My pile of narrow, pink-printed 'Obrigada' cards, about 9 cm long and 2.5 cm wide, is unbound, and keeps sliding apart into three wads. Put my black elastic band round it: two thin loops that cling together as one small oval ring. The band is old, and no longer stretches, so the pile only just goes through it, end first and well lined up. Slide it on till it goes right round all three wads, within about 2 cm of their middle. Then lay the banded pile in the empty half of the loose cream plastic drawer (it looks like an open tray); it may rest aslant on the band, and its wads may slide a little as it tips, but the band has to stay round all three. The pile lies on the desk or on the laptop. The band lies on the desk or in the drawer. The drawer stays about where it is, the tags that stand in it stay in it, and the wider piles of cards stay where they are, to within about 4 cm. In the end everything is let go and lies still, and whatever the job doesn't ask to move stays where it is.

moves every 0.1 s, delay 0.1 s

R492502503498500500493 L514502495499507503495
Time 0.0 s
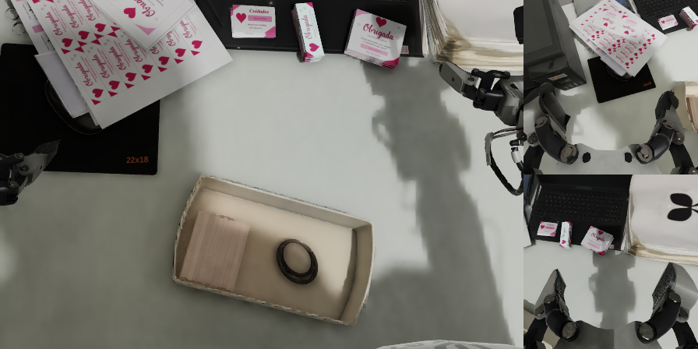C573 R602666336482558579598502521121e627660215 L461657303520556580597503475120e472648181

R484504506496500499493 L529505491498515507495
R479504508496499499489 L536507489497518508492
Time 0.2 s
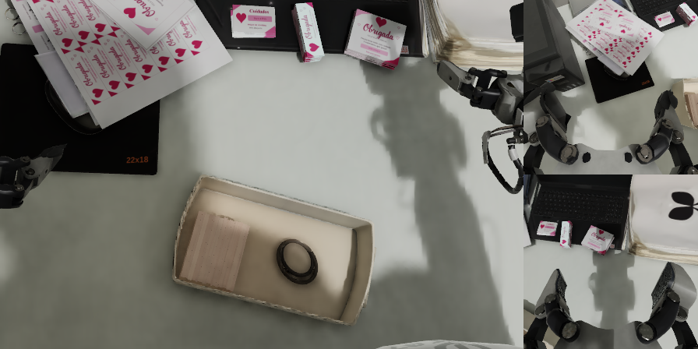C573 R600667337483560578598502520117e626660217 L464658302523557579595505468117e471647180

R479504509496499499492 L535507488497518508495
R480505509496500499489 L535506488497518509493
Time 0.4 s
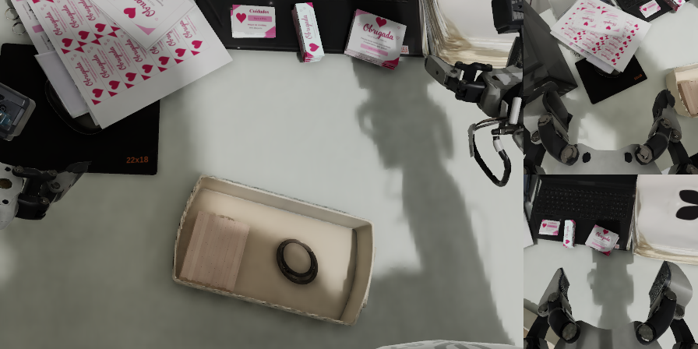C573 R595668338483563576598501521109e624661221 L473659299531561573588511453112e468646179

R479504509496500499492 L536506488497518509495
R479504508496500499489 L536506488498518508493e472489503
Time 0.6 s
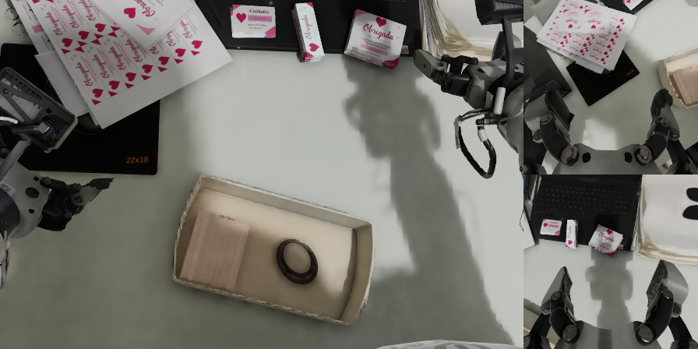C573 R591669340484565574598501520102e622661225 L481661297536565567580515442108e464644180

R479504508496499499492 L536506489498518508495e468487506
R479505508496499499489 L536507487497518509493
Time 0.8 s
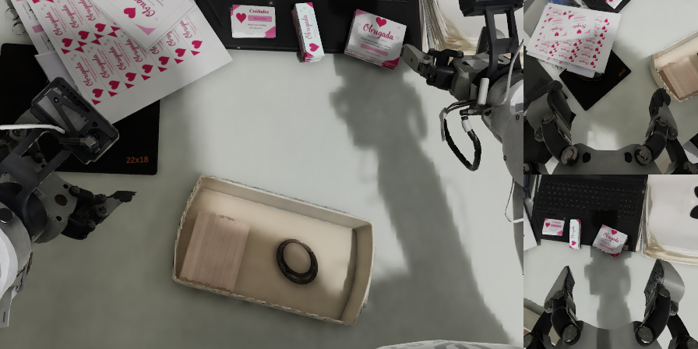C573 R588670341484567572598501521097e620661228 L486662296539567563574518435105e460643180

R479504509496500499492 L536506488497518508495
R479504508495500500489 L536504489498519508492
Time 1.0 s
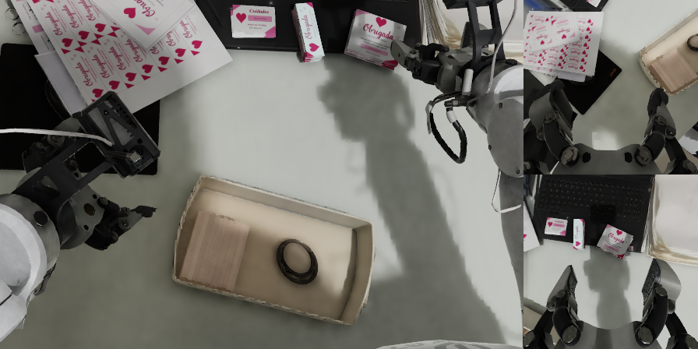C573 R584671343485569570598501521091e618661231 L493663293543571556564520426101e455641183

R479504508496499500492e493496520 L536504489498519508495e468489530
R480504509496500499489e494495520 L536504489498518508493e466487536
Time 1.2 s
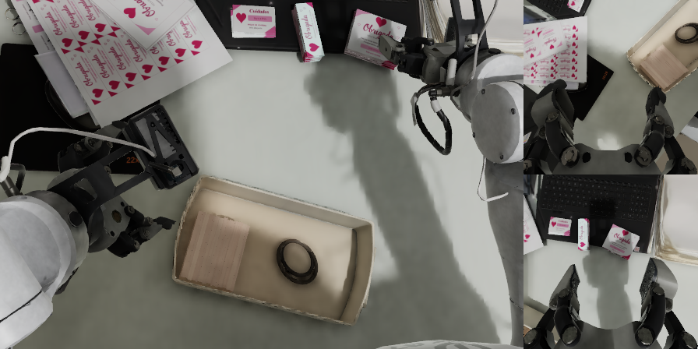C573 R580672344484572568598501521084e615660235 L500665291545575549553522418096e450640187

R480505508495500498492 L535505488498519509495
R479504509496499499489 L536505489498519508492
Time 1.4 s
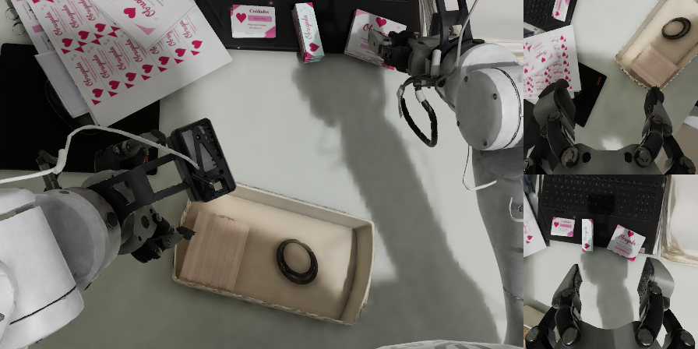C573 R576673345485574566598501521078e614659238 L508666288546579541540523411092e444638194

R479504508496499499492 L536504490498518508495e487496550
R480505508496500499489 L535505490498518508493e490494554
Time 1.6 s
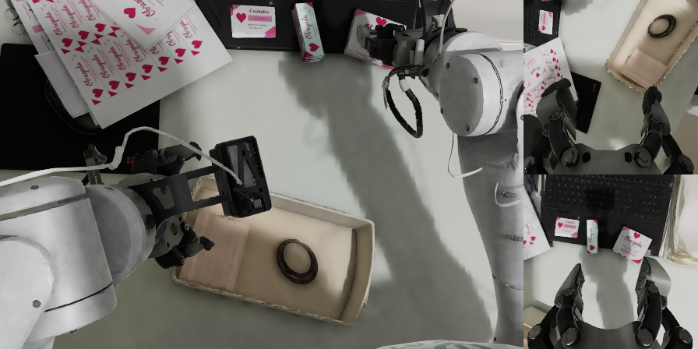C573 R572674347486576563598501521071e611658242 L515667286547582533527523407087e442638203

R479504508496500499492 L533505490498519509495
R481505507495500499489 L534505491498519508493
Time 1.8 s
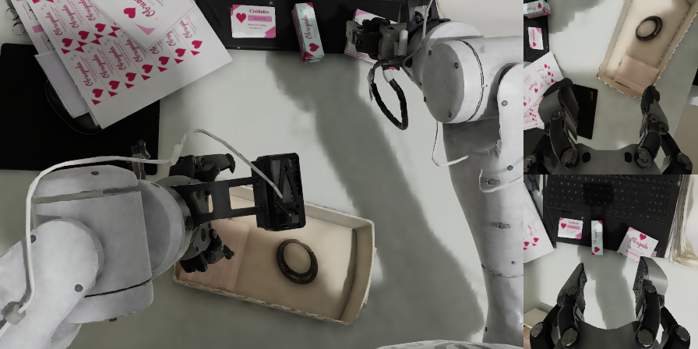C573 R567675349486578561598501521063e608657246 L523669283545586523510521403082e441638216

R481505507495499499492 L537504491498518507495e516502552
R484508507496499499489 L536504491498518508493e512492558
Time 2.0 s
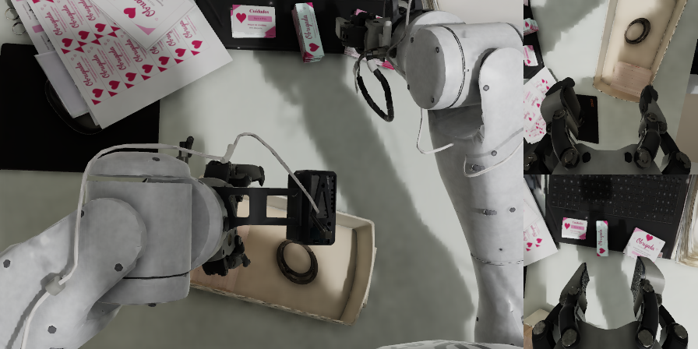C573 R564676350487580558598501521058e606656248 L529670281544588518500520402079e443639223

R486510506496500499493 L534504491499518509495
R490513505496500498495 L533505492499518508493
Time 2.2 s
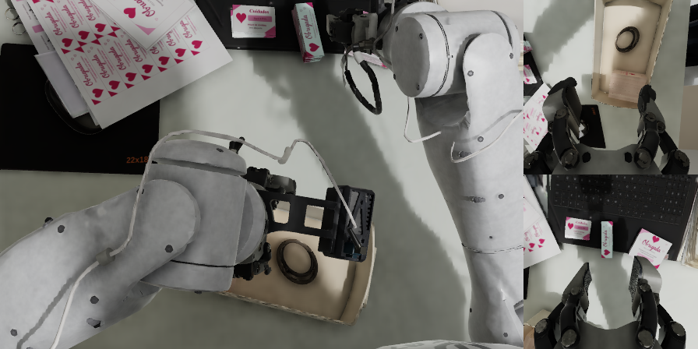C573 R561679351487582555598501522050e603654251 L538671278539591509483517403074e447637238

R491514504496500498500 L532507491498519508495e521475560
R494517502496500499500 L525512494499518509494e524478551
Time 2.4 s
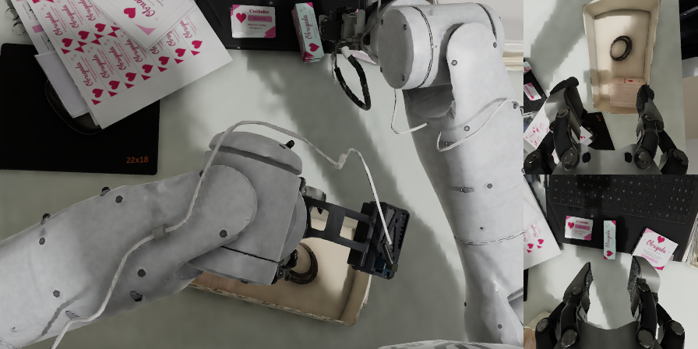C573 R559682352488584553598500522049e601653252 L545672276536593502469513406070e450633249

R496518501496500499500 L520517497499518510500
R498519500496500499500 L512523498498517509500
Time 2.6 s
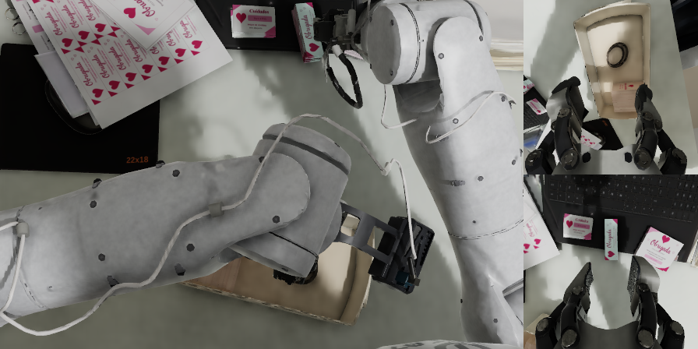C573 R558684352489585551598500522049e601652253 L548675275531595498460511409067e454630255

R499517501496500499500 L506523500499514507500
R499514500497500500500 L502521500499510505500e509485518
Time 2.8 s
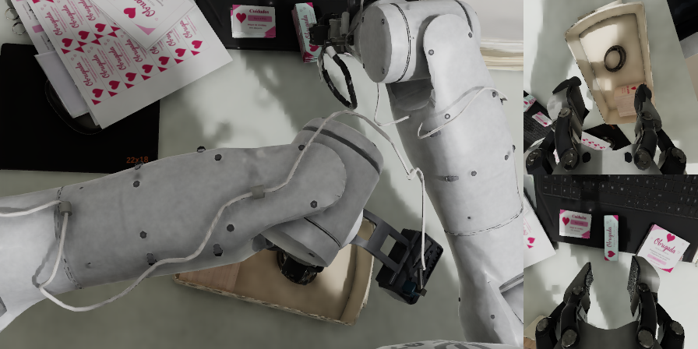C573 R558688352490587549598499522049e600652254 L551679275525597494449508415066e459629260

R499510500498500500500 L501517500499508504500e506481519
R499508500 L497514504500507505500
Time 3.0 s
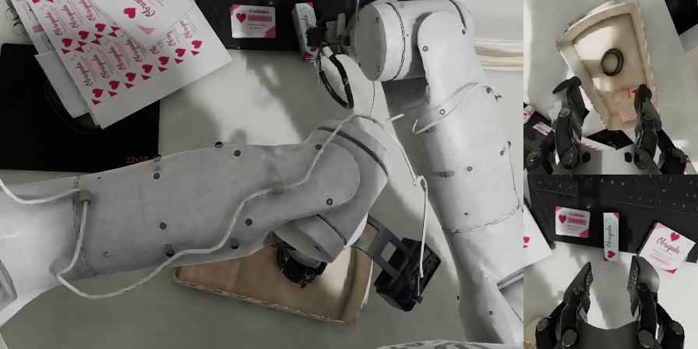C573 R558691352490588547598500522049e600652254 L551683274522597490443505418066e460627263

R500507500499499500500 L498511502500506504500
R500505500499499500500 L500509500499504502500
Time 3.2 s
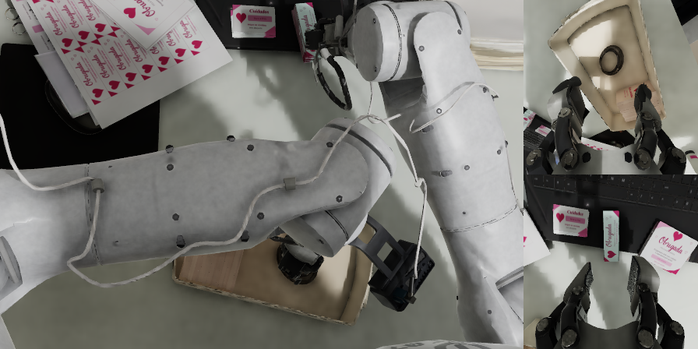C573 R558692352490588546597500522049e599652254 L551686274518598489438503422066e462625265

R500504501 L500507500499503502500e503483513
R500504501499500500500 L500507501500503502500e503479516
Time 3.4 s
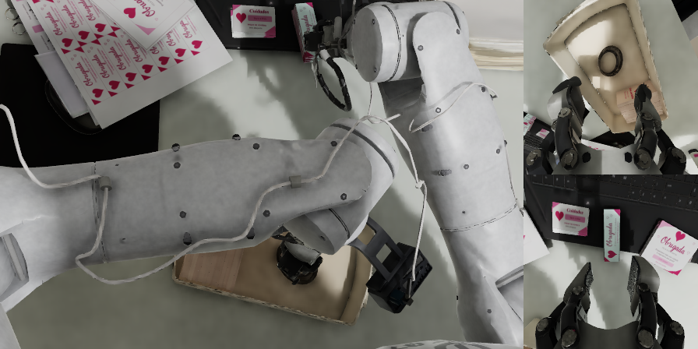C573 R558693352490588546597499522049e599651254 L551688273518597486437501423066e463623267

R500504500 L497506505502503502500
R500503500 L498506502500503502500
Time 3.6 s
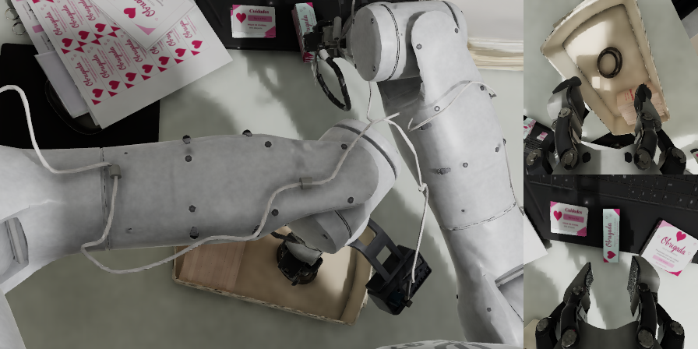C573 R558694352490589545597500522049e599651254 L551689274516598488435501424066e463621269

R499504500499500500500 L499506500499503502500e505486510
R499503500 L500504501e504481512
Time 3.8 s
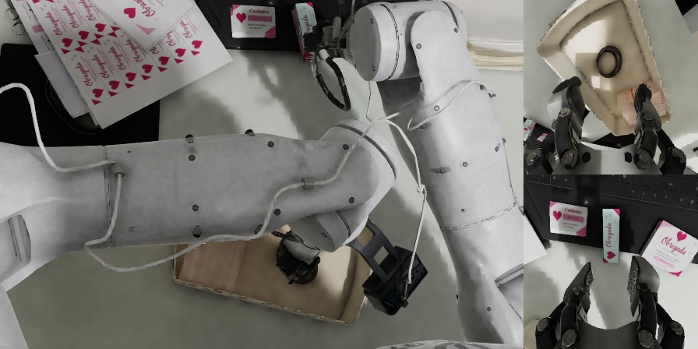C573 R558695352490589545597500522049e599651255 L551690274515598486433500425066e463619270

L498502504
L499500503
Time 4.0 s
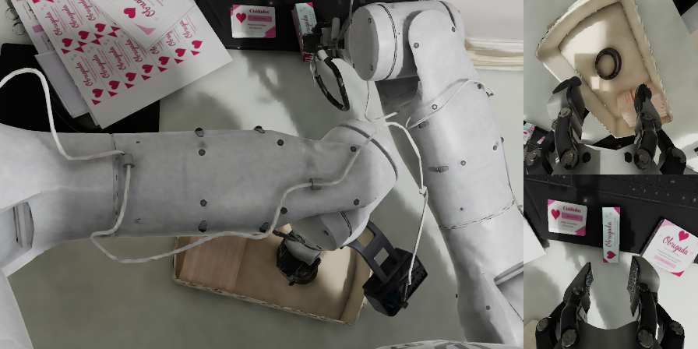C573 R558695352490589544597499522049e599651255 L551691274514598486433499426066e464616272

hold
hold
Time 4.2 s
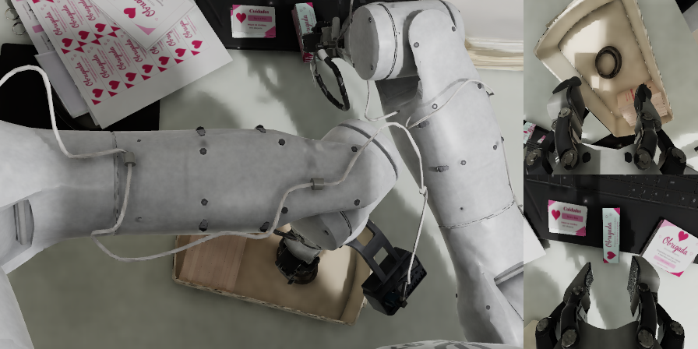C573 R558695352490589544597500522049e599651255 L551691274514598486433499426066e464616272

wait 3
R500511501 L504515499500500500495
R499520502 L507528498500500500495
R500520500 L505528494
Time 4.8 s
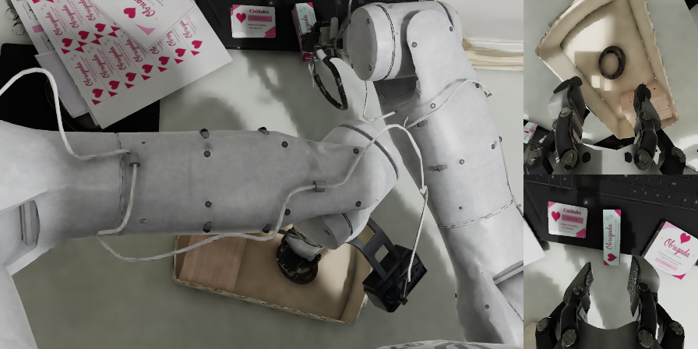C573 R558697353490589545597500522049e599651255 L552694275514598488433500426063e466618272

R500515499 L502523496e507501502
R500512499 L501521498e505496504
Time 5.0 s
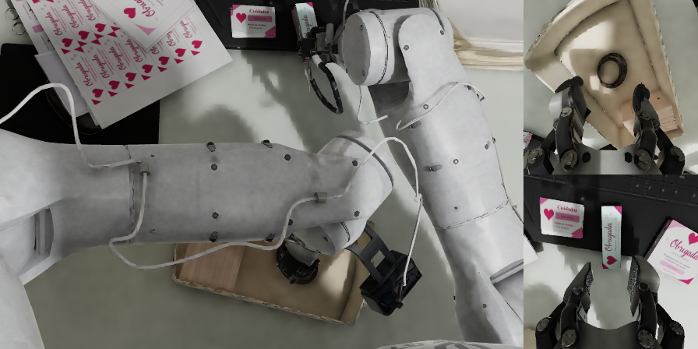C573 R558701353490589544597500522049e599651254 L553700273515598486433499426062e468620271

R500511499 L498518502
R500509499 L498515500
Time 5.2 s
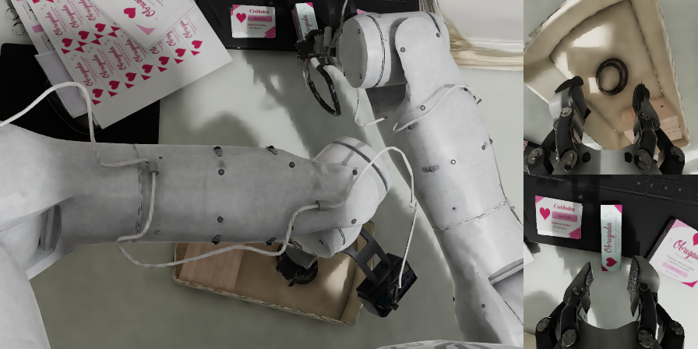C573 R558703353490589544597500522049e599651254 L553703274514598486433500426062e468620272

R500507499 L499513498
R500505499 L500511497e504494505
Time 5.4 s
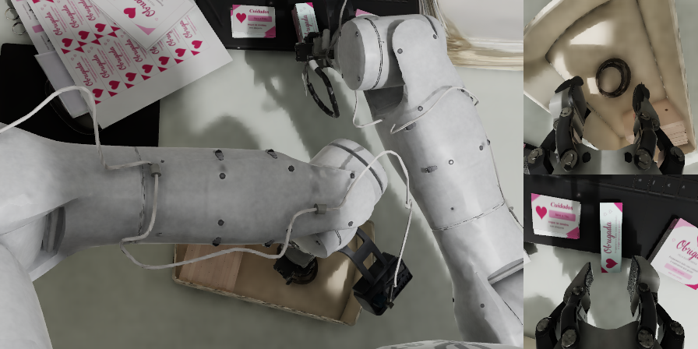C573 R558704353490589544597500522049e598651254 L553706274514598487433500426062e469620272

R500504499 L500506498e505488508
R500503500 L498504502
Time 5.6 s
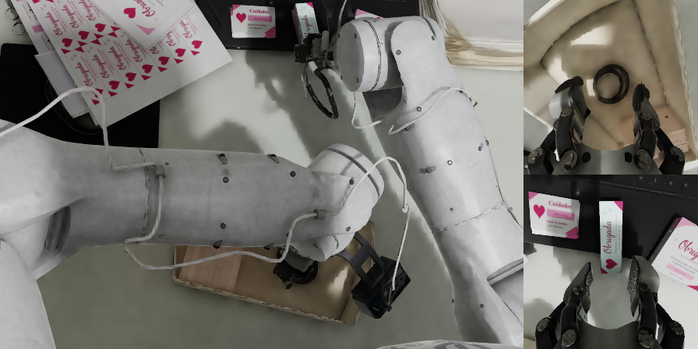C573 R558705353490589544597500522049e598651254 L553708273514598486433499426062e470619273

R499504499 L499505502
R499504499 L500506500
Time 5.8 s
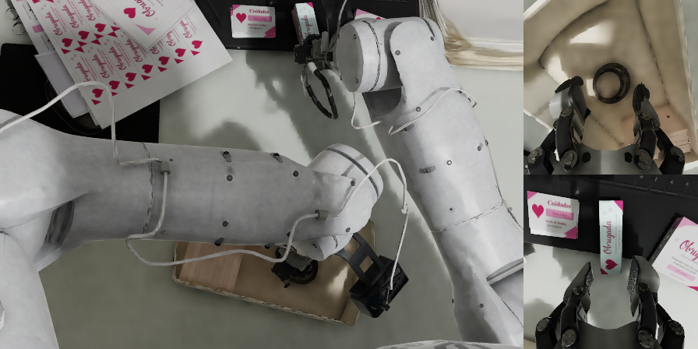C573 R558706353490589544597500522049e598651254 L553709274514598487433499426062e470618273

R500504499 L500507499e504494504
R500504499 L500507498e505492505
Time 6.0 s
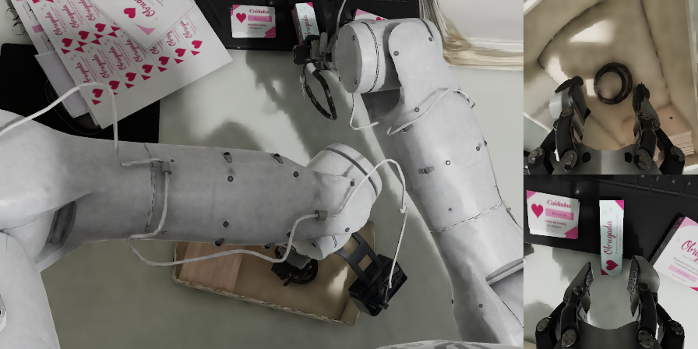C573 R558706353490589544597500522049e598651254 L553710274514598486433499426062e471618273

R500503500 L498504502
L499501501
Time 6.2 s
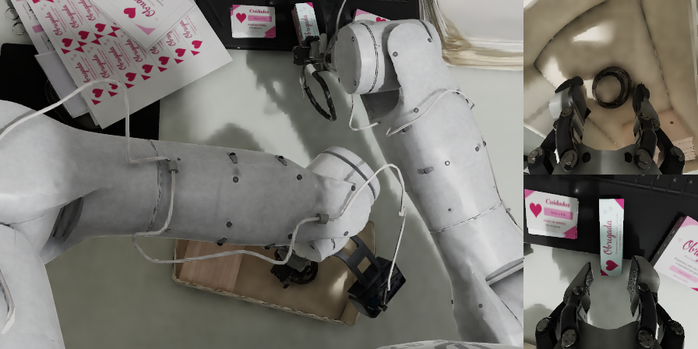C573 R558707352490589544597500522049e598651254 L553711274514598486433499426062e472617274

hold
R500500500500499500466 L500500500501500500479
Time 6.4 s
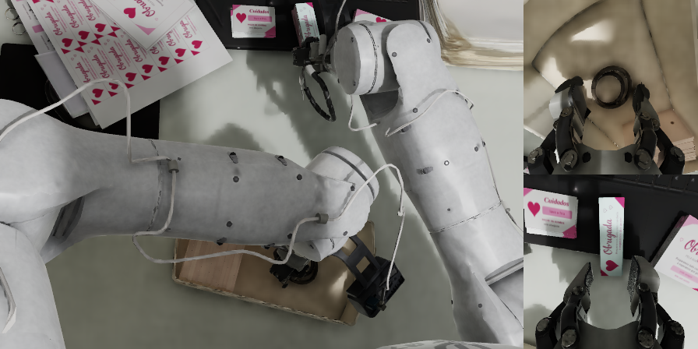C573 R558707352490589544597500522049e598651254 L553711274514598486433499426062e472616274

R500500500500499500466 L500500500501500500479
R501500500500500500477 L500500499500501500487
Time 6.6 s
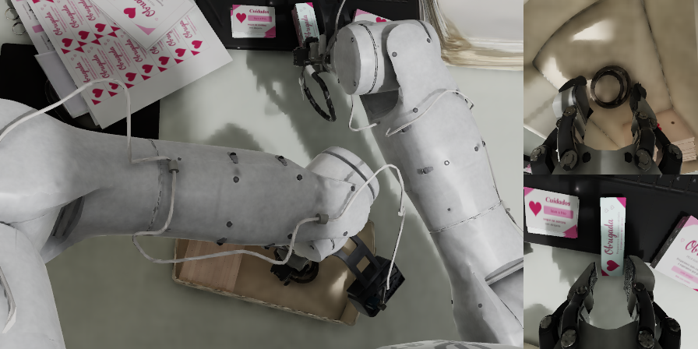C573 R557707352490589544597500523031e598651254 L553711274514598487433499426052e472616275

R501500500500500500490 L499500500500500500491
R501500500500500500490 L500500500500500500491
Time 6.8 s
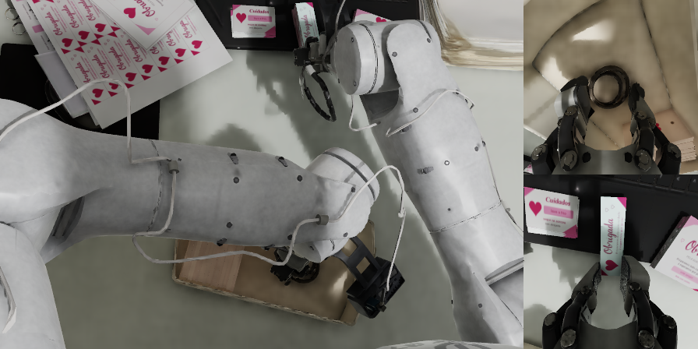C573 R557707352490589544597500523025e598651254 L553711274514598487433499426050e472616275

R501500500500500500490 L500500500500500500491
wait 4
R500488500500499500490 L500476500
R500475500500497500490 L500451500
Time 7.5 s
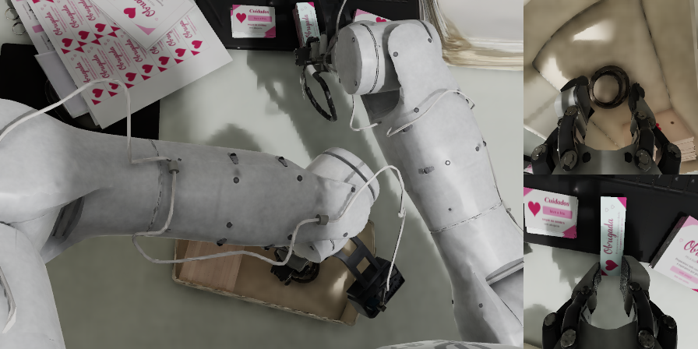C573 R558707352490589544597500523025e599651254 L553710273513598486433499426050e471615275

R499471502501493500490 L503453503497496497490
R499474502501489500490 L502469503493491495490
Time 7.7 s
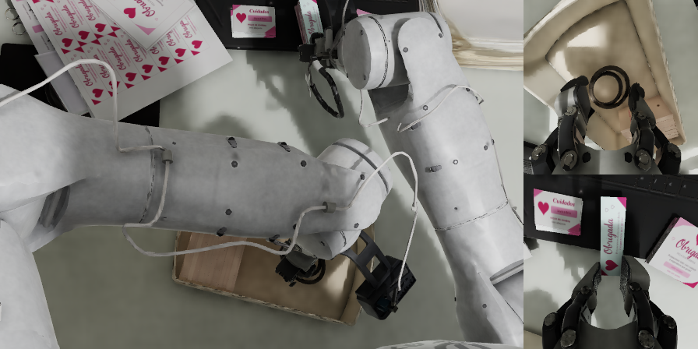C573 R558702352488590543596500526025e599651254 L553700273514598485434498425050e469611276

R500476501501489500490 L500482502490487494490
R500476502501489500490 L501486502488486494490
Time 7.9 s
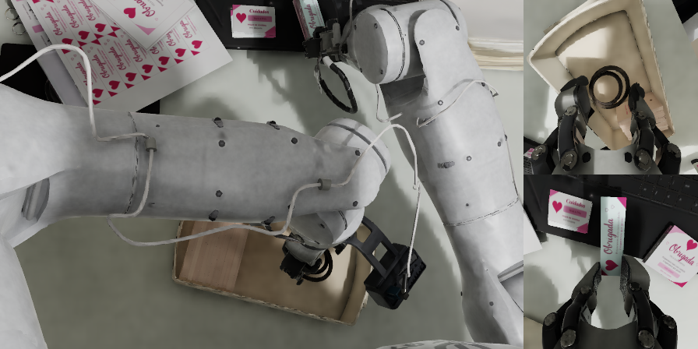C573 R557697352484589542594500534025e601651255 L553695273519596480439496421050e466609276

R500477501501489499490 L501489501487486494490
R501477500501489499490 L500490502488486494490
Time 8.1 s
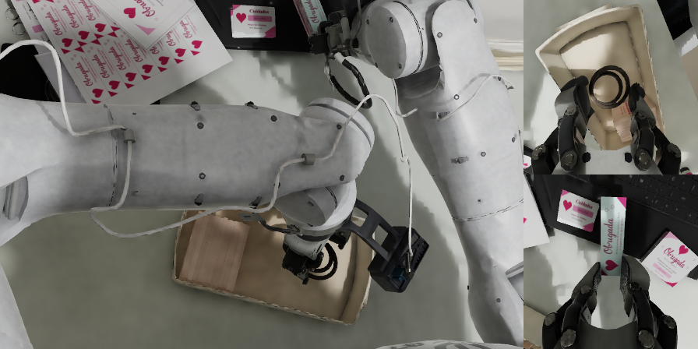C573 R557693352481589541591500542025e603651257 L553692273526593474447491416050e463608275

R501479497500489500490 L500490501487485494490
R503481495500489500490 L500490501487485494490
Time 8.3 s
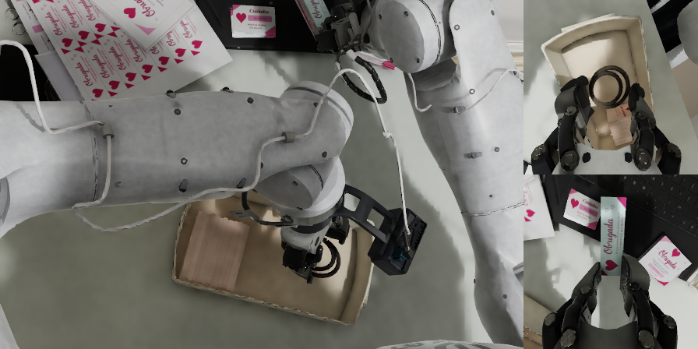C573 R557688351478589539587500549025e604650258 L554689273533589468455485412050e460609273

R505484493501489500490e520498504 L500490502487485494490
R506486491501489500490e523498503 L499490502487485494490
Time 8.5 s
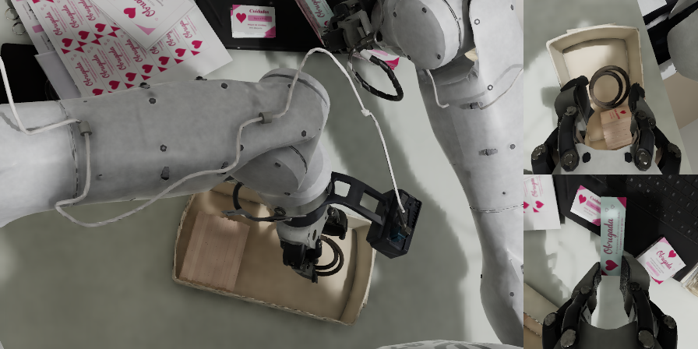C573 R558684349473589537582501558025e608650259 L554687273542583463465477409050e456609271

R508490488501489499490 L498491503487485494490
R507491486500489499490 L498492503487485494490
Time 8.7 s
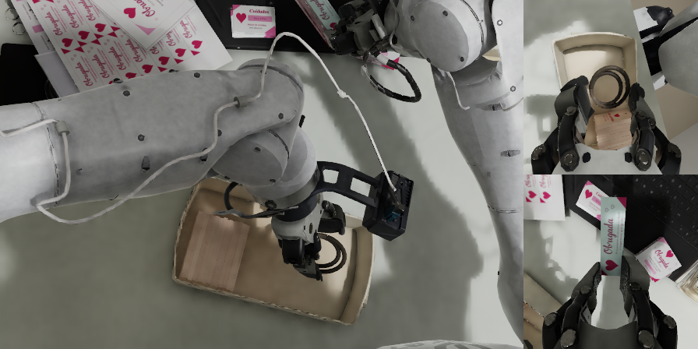C573 R559682348471589535578500563025e611650259 L554685273548578461471472408050e454610269

R508494482500489499490 L498493504487485494490
R510495482501489499490 L497493504487485494490
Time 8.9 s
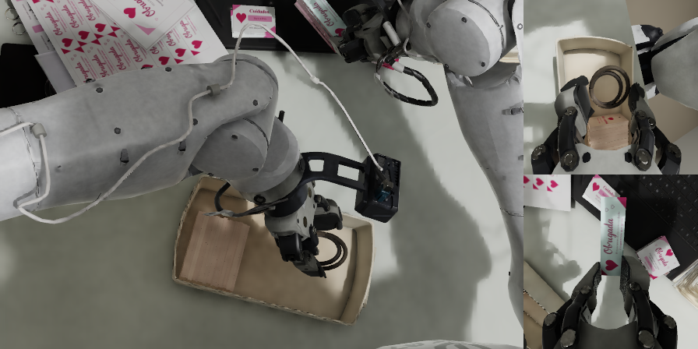C573 R560680344468589533572500569025e615650259 L553683274556572459479464409050e451610267

R511496481500489499490 L496493504487485494490
R511497480500489499490e536492498 L495493505487485494490
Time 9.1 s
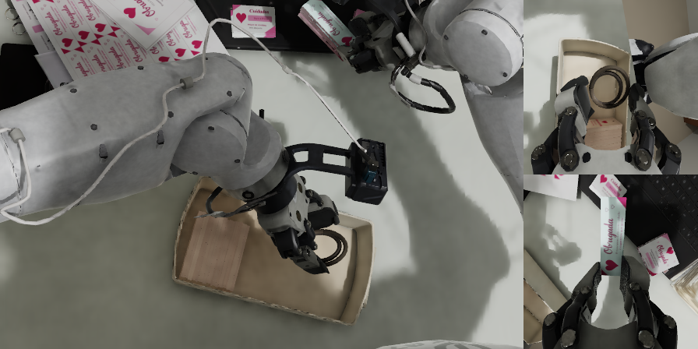C573 R562679339465589529565501576025e624649258 L553681275565564459489455412050e447611264

R511497481501488499490 L495494505487486494490
R510496480501488499490 L494494506487486494490
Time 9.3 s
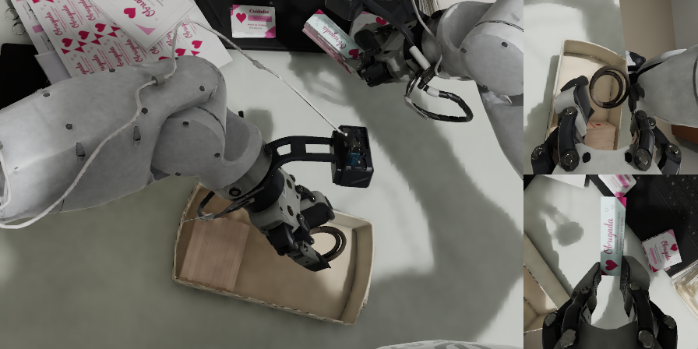C573 R565678335463589527558500581025e630648258 L552679276572557460495447415050e444612261

R509497479500489499490e529490496 L494495506487485495490
R510497480500489499490e532487497 L493495506487485495490
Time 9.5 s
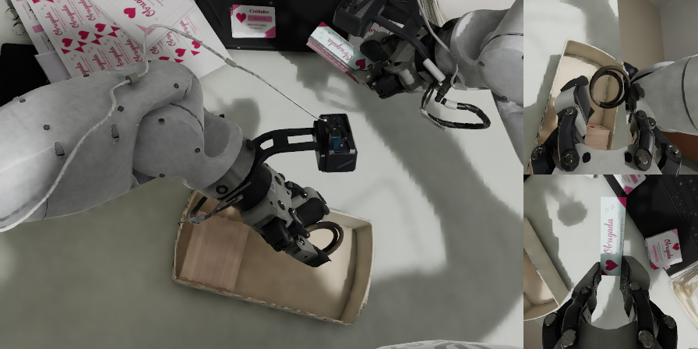C573 R566678331461589523551501586025e635646257 L551677277579550463501439420050e442612259

R511496481501489499490 L493495506487486494490
R510496481501489500490 L492495507487486494490
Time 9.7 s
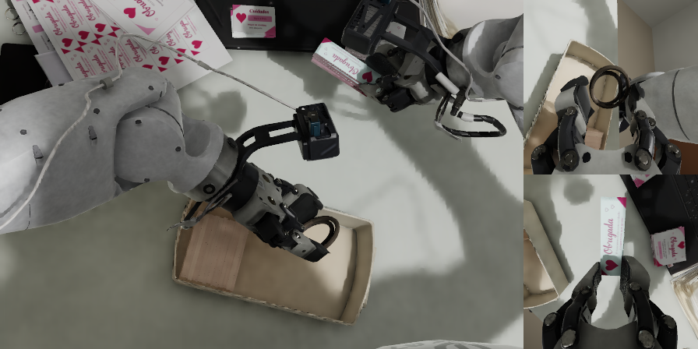C573 R568677328460589521546500589025e640644256 L550676278583545466505434425050e440613257

R509497480500489500490e527485496 L492496507487485494490
R511497480500489499490e530480498 L492496506487485494490
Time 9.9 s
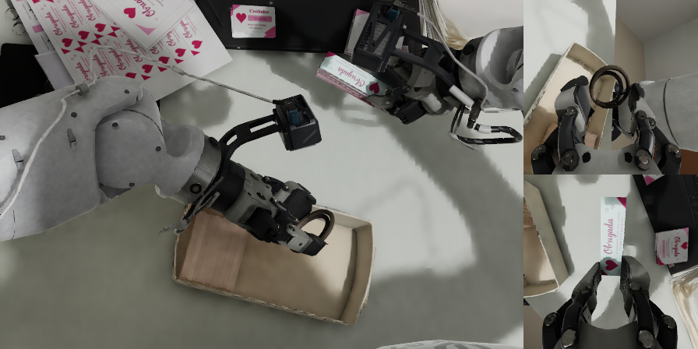C573 R570676322457589516537501593025e646641255 L548675280589536473509425434050e438613253

R512496481501488498490 L493496506487486494490
R510496481500489499490 L493495505487486494490
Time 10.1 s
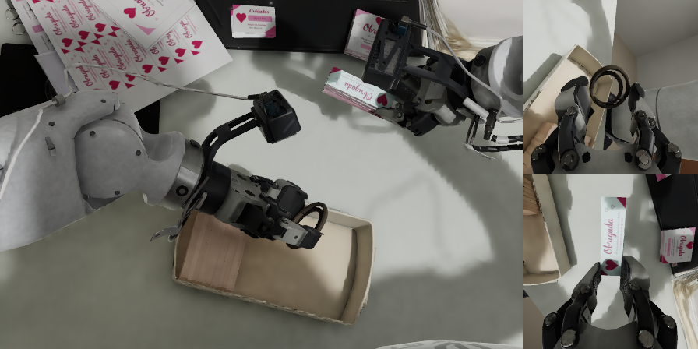C573 R572675320457589514531500595025e650639254 L547674281592531477512421440050e436614251

R509496480500489500490e523481496 L493495506487486494490e491507481
R510497480500489500490e526477496 L493495505486486495490e491507480
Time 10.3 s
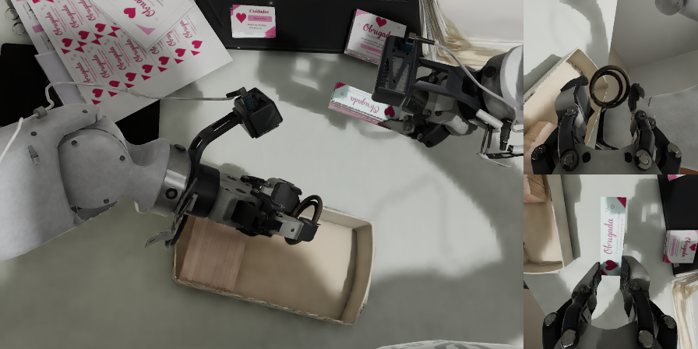C573 R574674314455589509521500598025e655635253 L545672283596523486514414451050e434615247

R512497481500489499490 L494495505486486494490
R510496481500489499490 L495495505487486494490
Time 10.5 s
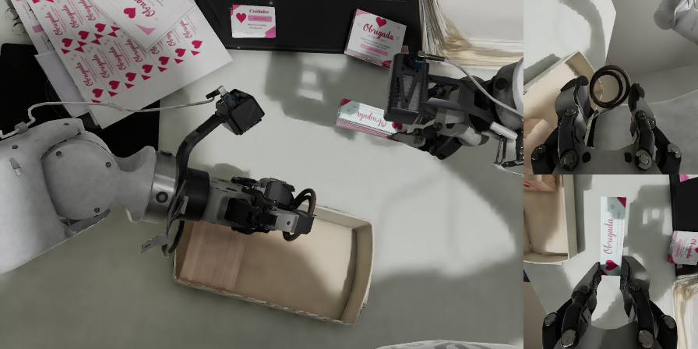C573 R576674311455589507514500599025e658632253 L544671284598519492514410459050e433616244

R509496480500489500490 L497497504487486494490
R510497479500489500490e520476496 L499497503487486494490
